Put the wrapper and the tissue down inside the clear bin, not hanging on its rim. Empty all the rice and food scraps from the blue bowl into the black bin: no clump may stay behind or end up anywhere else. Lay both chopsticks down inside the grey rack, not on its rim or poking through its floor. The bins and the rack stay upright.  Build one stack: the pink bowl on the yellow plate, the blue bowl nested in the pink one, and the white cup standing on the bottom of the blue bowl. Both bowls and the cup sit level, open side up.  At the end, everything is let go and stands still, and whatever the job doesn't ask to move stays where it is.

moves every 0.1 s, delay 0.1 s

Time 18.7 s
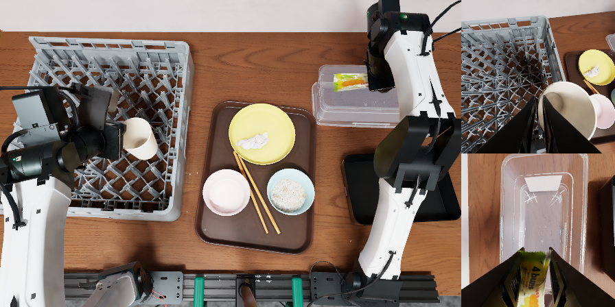C570 R600675356542590509498511401036 L441646318521577560597492475010

R502528501495502502500 L501502503
R503524502496502501500 L501502502
R503525502495502501500 L501501501
R502527501495502501500 L500501501
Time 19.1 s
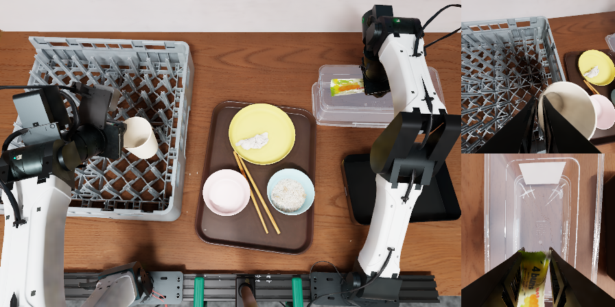C570 R600679356541591505497507400036 L441647319522577560596492475010

R502526501495502501500
R502523501496502501500
R503522501496502501500
R503523500496502501500
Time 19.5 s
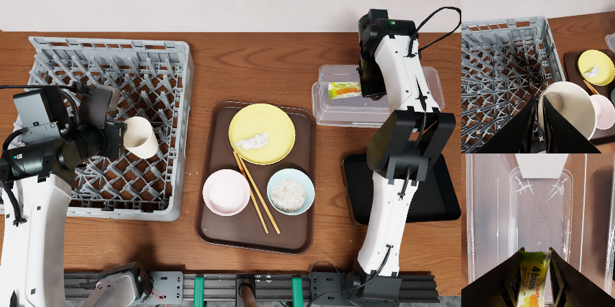C570 R600683356540591503497504400036 L441647319523577560596492474010

R503522500497502500500
R503519500497502500500
R502517499497502500500
R502517500
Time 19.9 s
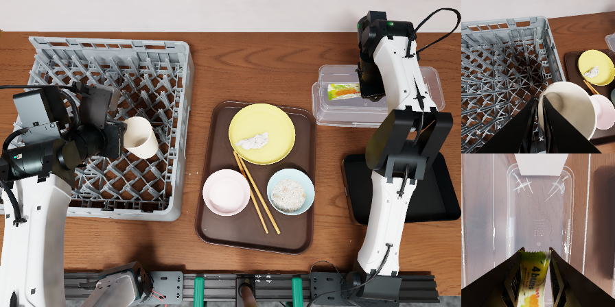C570 R600685356540592501497503400036 L441647319522577560596492475010

R502516500
R502515500
R502513499
R502507499
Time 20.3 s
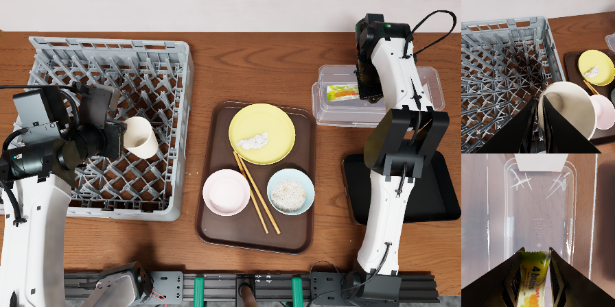C570 R600688356540592499496501400036 L441647319522577560596492475010

R502501500
R501498501
hold
hold
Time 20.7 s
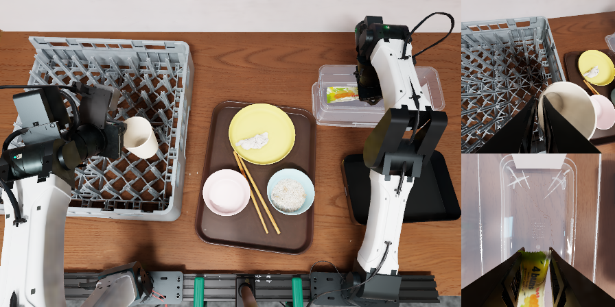C570 R600688356540592499495501400036 L441647319522577560596492475010

hold
hold
R500501499500499500517
R500501499500499500517
